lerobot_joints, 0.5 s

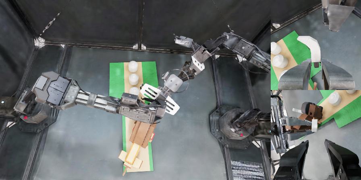R joints -47 -19 29 46 74 -30, 107 -169 233, -36 60 -71, 74 -27 -61, 33. L joints -8 39 -38 50 80 -71, 74 -117 192, 71 -27 -65, -48 -86 -17, 14. Camera -260 -17 867, 44 2 -90, 8 -100 1
{"right_j1.pos": -47.4, "right_j2.pos": -19.2, "right_j3.pos": 29.5, "right_j4.pos": 45.8, "right_j5.pos": 74.4, "right_j6.pos": -30.2, "right_grip.pos": 53, "left_j1.pos": -8.4, "left_j2.pos": 39.3, "left_j3.pos": -37.7, "left_j4.pos": 49.9, "left_j5.pos": 80.4, "left_j6.pos": -71.0, "left_grip.pos": 22}

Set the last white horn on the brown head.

{"right_j1.pos": -47.9, "right_j2.pos": -19.3, "right_j3.pos": 29.7, "right_j4.pos": 45.9, "right_j5.pos": 74.4, "right_j6.pos": -30.2, "right_grip.pos": 55, "left_j1.pos": -8.7, "left_j2.pos": 42.0, "left_j3.pos": -39.3, "left_j4.pos": 52.5, "left_j5.pos": 79.7, "left_j6.pos": -73.8, "left_grip.pos": 0}
